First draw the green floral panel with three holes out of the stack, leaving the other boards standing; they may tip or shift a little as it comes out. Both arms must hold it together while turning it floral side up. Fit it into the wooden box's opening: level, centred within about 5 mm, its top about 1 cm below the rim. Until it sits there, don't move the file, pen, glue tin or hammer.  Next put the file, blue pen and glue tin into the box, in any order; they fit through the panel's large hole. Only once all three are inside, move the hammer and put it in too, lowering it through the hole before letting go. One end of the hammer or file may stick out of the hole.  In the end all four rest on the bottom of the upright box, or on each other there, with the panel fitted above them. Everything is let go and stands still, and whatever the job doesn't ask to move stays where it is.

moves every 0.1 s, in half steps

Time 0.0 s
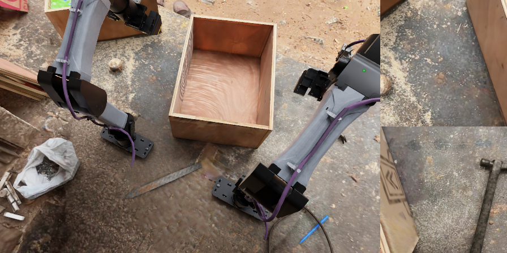C566 R587640335524589540588497452093 L463639398522588541589499455093

L477506505510488499460
L453512511522478495460
L416526501532462494460
L393524494542452495475
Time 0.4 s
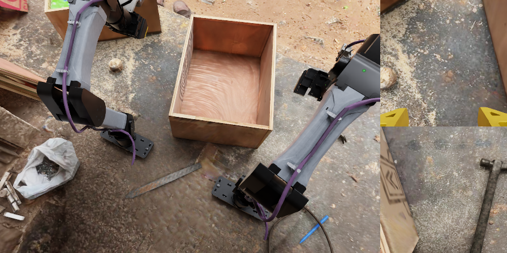C566 R587640335524589540588497452093 L457646398519587545593500462043

L386524490547448498486
L384524492548446500500
L386526496548448500500
L386526498549448501500
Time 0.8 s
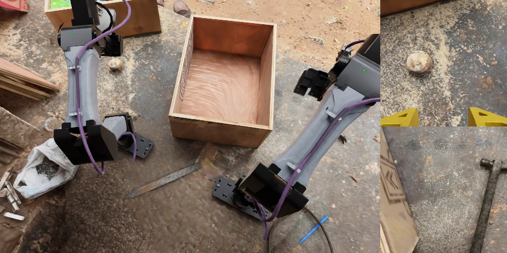C566 R587640335524589540588497452093 L434657391499576564600504497030

L387522496549450503500
L394518496552454505500
L396512495554458506500
L395510493557460509500
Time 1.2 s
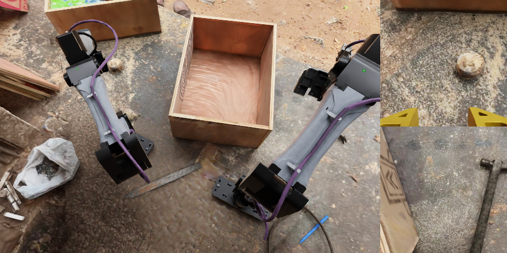C566 R587640335524589540588497452093 L415667385474564573595503531030

L395504491558460511500
L392500490559460513500
L395496485557462514500
L393492481557462515500
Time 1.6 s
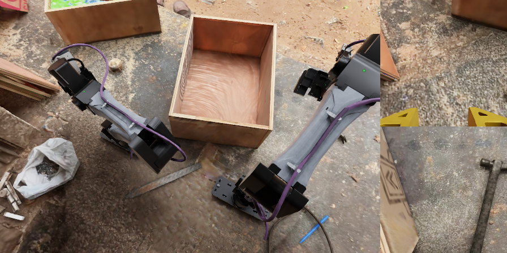C566 R587640335524589540588497452093 L397678378451549572581496558030

L402484481553466517500
L408482481550470518500
L417480482545474515500
L423478480541476516500
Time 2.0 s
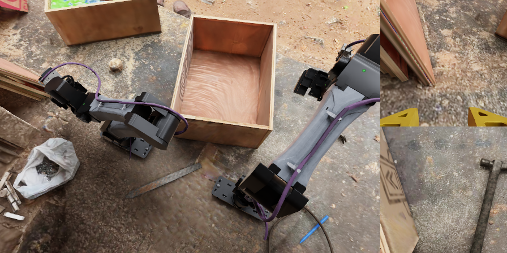C566 R587640335524589540588497452093 L383686371436539566566485573030

L429472481537478518500
L430470478536478520500
L435470481532480521500
L438472484529482520500
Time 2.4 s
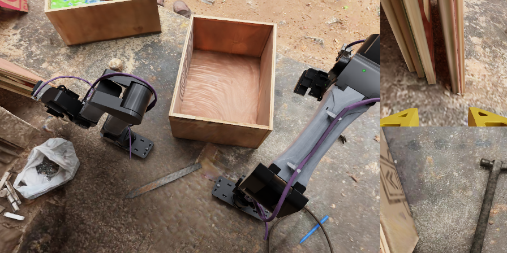C566 R587640335524589540588497452093 L373693366428536559554475581030

L446476494524488522500
L448478502520492525500
L463508510513496515500
L473534513508498506500
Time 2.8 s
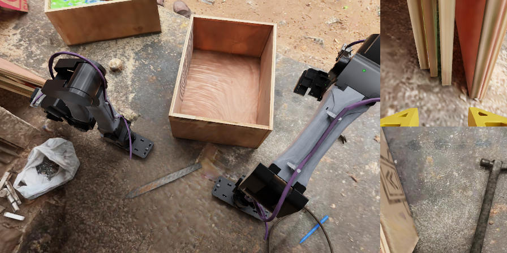C566 R587640335524589540588497452093 L368702366427537558549469582030

L478508511507500508500
L480478509507500515500
L476448510507500523500
L479454507507498521500
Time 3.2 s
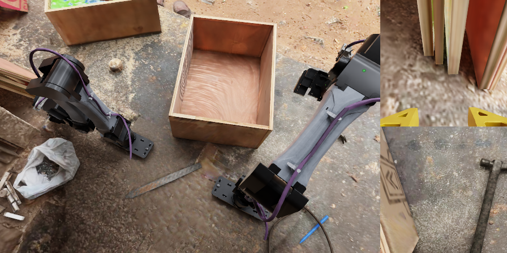C566 R587640335524589540588497452093 L368706366428538557548468582030

L481460506505498517500
L483464507507500515500
L485472507506500511500
L489478506505500509500
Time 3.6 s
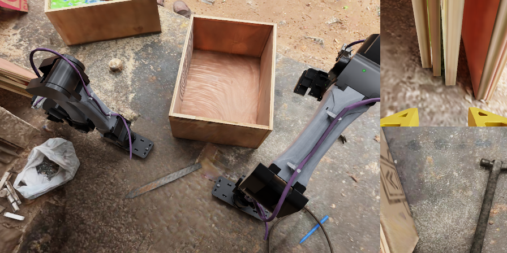C566 R587640335524589540588497452093 L367703367426533558549469581030

L490484503502500508500
L494490502
L496496501
hold
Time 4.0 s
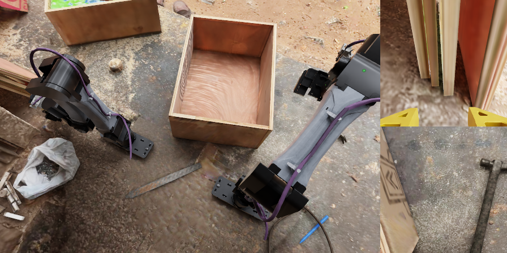C566 R587640335524589540588497452093 L366701367425530558550470581030

hold
L502506499
L502506499
L502506499
L502504499
L502504499
L502504499
L502504499
L502504499
L502504499
L502504499
L502504499
L502504499
L488504508499504498500
L472504517499506498500
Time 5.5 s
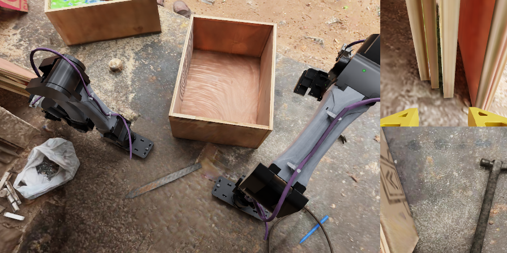C566 R587640335524589540588497452093 L364700368424529558551470581030

L464502526499506498500
L469510529499504496500
L481516527498502492500
L484520522497500490500
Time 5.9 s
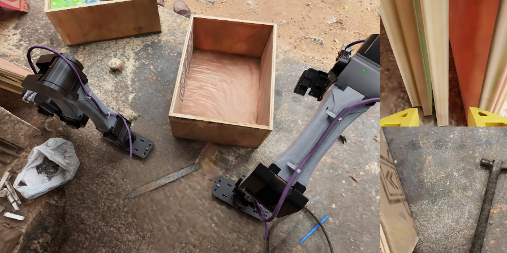C566 R587640335524589540588497452093 L359698373425527561554471579030

L480518515497496490500
L476518510497494490500
L473512515498494492500
L471504522
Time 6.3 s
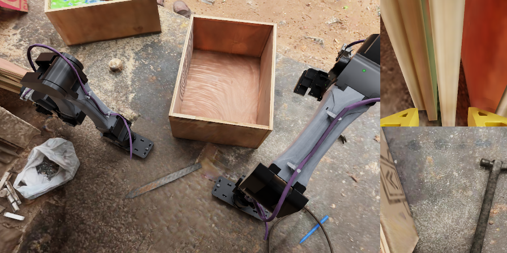C566 R587640335524589540588497452093 L356700373424532557549472582029

L478500522
L481496521
L486492517505504503491
L488490516506504505491
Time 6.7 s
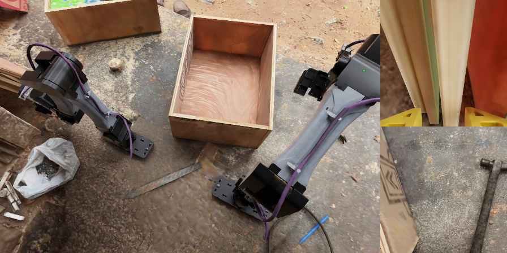C566 R587640335524589540588497452093 L355701374424534556548472583023

L488490514506502505495
L488490510
L490490509503498503480
L490490509503494501480
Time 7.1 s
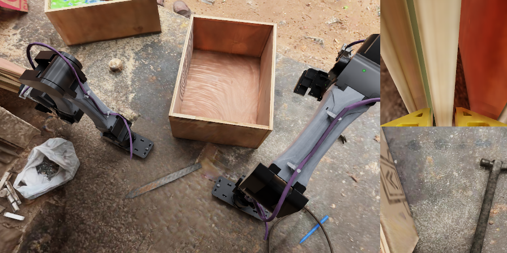C566 R587640335524589540588497452093 L355701375425533557549471582012

L488492502501492502489
L488492502501494502489
L489492499503494501489
L489492499
L489492499
L489492499
L489492499
L489492499
L504490492503494503490
L518488484504494505490
L535490477504494505490
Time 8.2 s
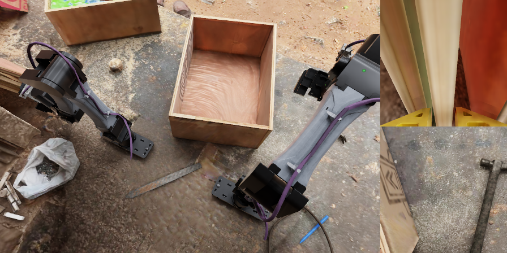C566 R587640335524589540588497452093 L356701375424533556548470583012

L550492467504494505490
L558494463502494506490
L557496461500494506490
L557502461497494503490
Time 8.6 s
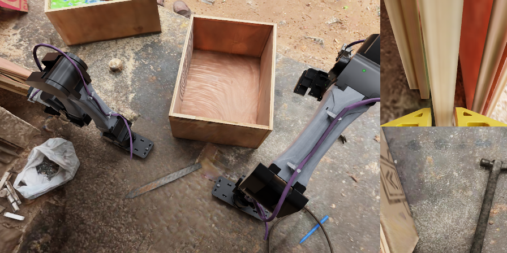C566 R587640335524589540588497452093 L364701372423532556547468583012

L559508460496494501490
L545508469494496502490
L528508476494498502490
L517508482494498500490
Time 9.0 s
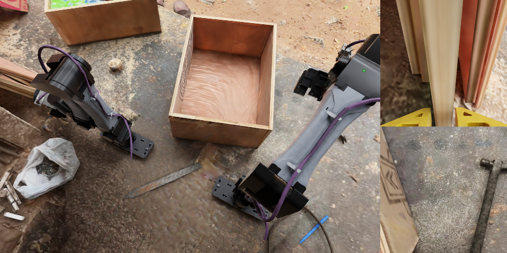C566 R587640335524589540588497452093 L368701370423531555546468583012

L516508484494498500490
L516508484494498500519
L516508484494498500519
L514508485496498499515
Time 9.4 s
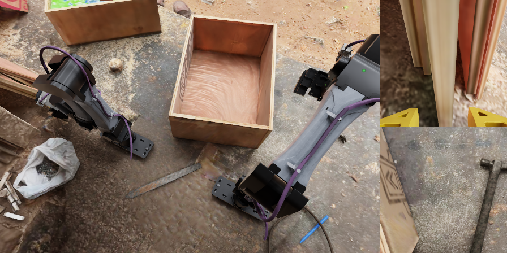C566 R587640335524589540588497452093 L370701369423533555546469583029

L503504491497498499500
L487476493504496505500
L475454495507494510500
L474420485515492520500
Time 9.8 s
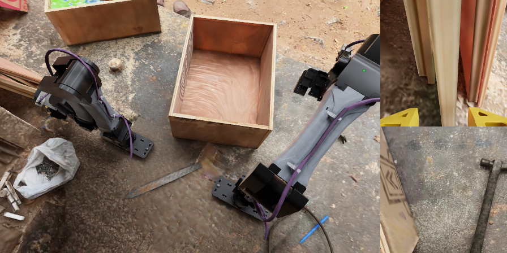C566 R587640335524589540588497452093 L369696367420527553546471584029

L476400476519490526500
L478380471522488531500
L482376470525488532500
L483380472524490530500
